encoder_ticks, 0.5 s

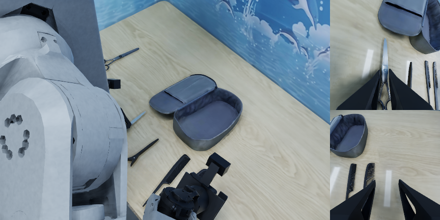R joints 44 -48 15 134 -46 -24 -35, 286 -218 84, 69 12 -71, 15 -99 -2, 49. L joints -44 13 -15 -126 50 28 -28, 269 102 21, 61 -26 -75, 21 -86 47, 18. Camera -72 -476 948, 39 47 -79, 77 -64 0
2545,1506,2223,3576,1530,1776,1651,49,1545,2201,1879,614,2614,2372,1734,18

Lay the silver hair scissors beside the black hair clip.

2545,1506,2223,3576,1530,1776,1651,50,1545,2206,1876,614,2618,2369,1733,32
